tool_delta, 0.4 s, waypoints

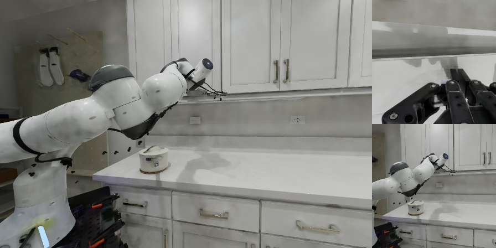R 16 -205 934, -30 21 93, -95 0 -30, 3. Camera 350, 0 5 100, 100 2 0

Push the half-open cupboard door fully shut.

R517538454501500500559
